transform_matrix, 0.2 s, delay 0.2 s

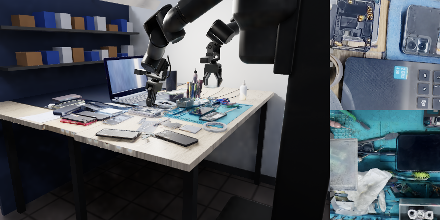R 269 -247 121, -1 0 -100, 100 -1 -1, 63. L 502 29 42, 20 10 -97, 8 -99 -8, 11. Camera -266 1089 352, 52 -82 -26, -84 -54 0
right matrix: 0.008 1.000 -0.006 0.269 1.000 -0.008 0.001 -0.247 0.001 -0.006 -1.000 0.121; gripper: 0.063
left matrix: 0.975 0.082 0.204 0.502 0.063 -0.993 0.098 0.029 0.211 -0.082 -0.974 0.042; gripper: 0.011

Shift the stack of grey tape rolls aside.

right matrix: 0.007 1.000 -0.006 0.269 1.000 -0.007 0.002 -0.247 0.002 -0.006 -1.000 0.121; gripper: 0.059
left matrix: 0.976 0.081 0.202 0.502 0.062 -0.993 0.099 0.026 0.208 -0.084 -0.974 0.037; gripper: 0.000
